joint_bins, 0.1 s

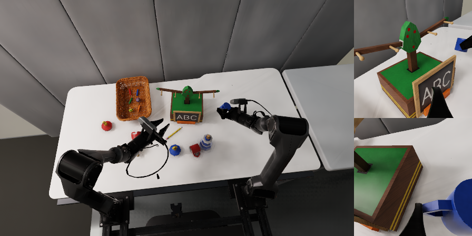R joints -14 113 -40 -59 -42 50, 416 -258 93, 73 43 -53, 24 -89 -39, 66. L joints -28 92 -25 20 -55 -2, 313 53 193, 67 -71 -22, -74 -67 -6, 32. Camera -80 21 982, 47 -3 -88, -9 -100 -1

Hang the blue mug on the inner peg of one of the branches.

140 125 131 145 122 151 134 128 128 128 128 128 128 80
